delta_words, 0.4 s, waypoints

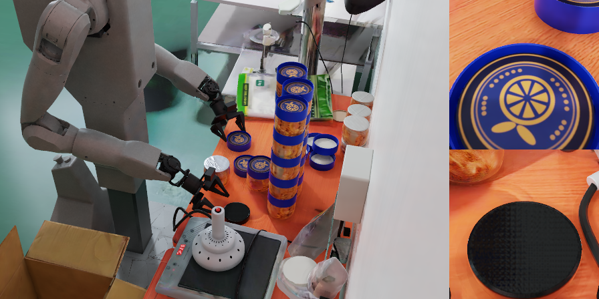R -12 1337 1338, 84 44 -32, -36 0 -93, 89. L 39 1351 1726, 47 50 -73, -84 0 -54, 88. Camera 1377, 0 64 77, 100 0 0

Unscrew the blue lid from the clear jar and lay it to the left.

R right 3 down 5 near 2 tipaway 0 open 1 L tipaway 0 close 1
